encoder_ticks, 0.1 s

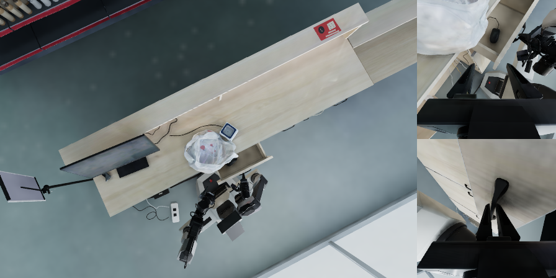R joints 93 122 -25 40 -41 43, 106 -272 -85, 70 -51 -50, 53 -9 84, 10. L joints -58 95 -65 11 -9 8, 184 -13 98, 29 -73 -62, -93 -37 0, 61. Camera 374 -134 1548, 7 -6 -100, -61 -79 0
3112,3434,1758,2508,1585,2535,10,1394,3125,1311,2173,1940,2137,61

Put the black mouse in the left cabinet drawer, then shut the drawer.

3006,3409,1784,2438,1517,2444,0,1394,3125,1311,2173,1940,2137,60
